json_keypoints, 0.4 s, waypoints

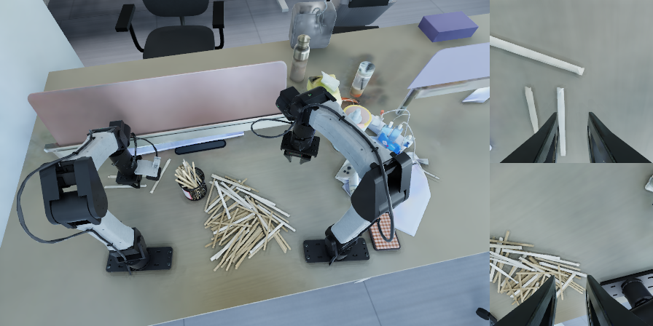R 238 -190 192, 0 0 -100, -31 -95 0, 30. L 254 342 61, -4 0 -100, -100 0 4, 30. Camera -200 -24 896, 52 -1 -85, -4 -100 -1
{"right": {"points": [237.8, -190.3, 312.4, 245.3, -166.6, 192.4, 229.8, -214.1, 192.4]}, "left": {"points": [258.6, 342.2, 180.5, 228.6, 342.1, 61.6, 278.8, 342.0, 59.6]}}

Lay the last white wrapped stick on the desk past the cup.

{"right": {"points": [238.4, -190.6, 312.5, 245.6, -166.5, 192.5, 230.4, -213.9, 192.4]}, "left": {"points": [235.6, 342.8, 259.6, 206.5, 343.4, 139.4, 266.3, 342.8, 139.8]}}
